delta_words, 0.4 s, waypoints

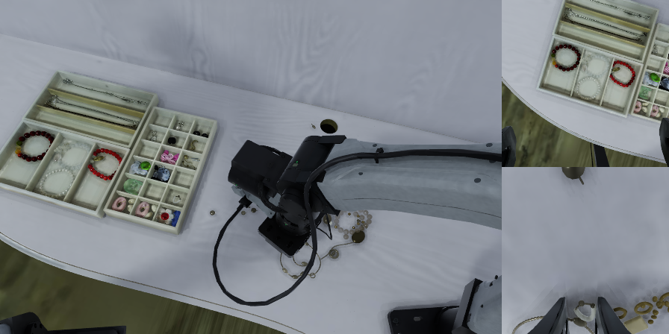R 82 595 166, 1 100 -1, 64 0 77, 20. L -350 308 243, -4 90 44, 100 0 8, 98. Camera 608, 3 90 44, 100 -3 0

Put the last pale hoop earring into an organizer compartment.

R right 2 away 2 tipaway 0 close 10 L right 0
